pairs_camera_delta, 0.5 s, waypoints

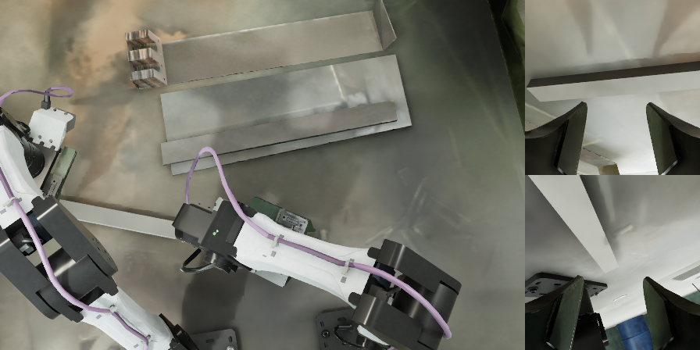R 63 120 950, 34 3 94, 36 -93 -10, 61. L -395 34 1000, -1 24 97, 94 34 -7, 63. Camera 1027, 0 -27 -96

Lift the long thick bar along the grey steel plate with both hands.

R: position x=+1 y=+1 z=+12 rotation rx=-9.0 ry=-9.5 rz=-9.4 grip=+1 | L: position x=-1 y=+5 z=-15 rotation rx=+0.3 ry=-15.4 rz=-63.1 grip=-1
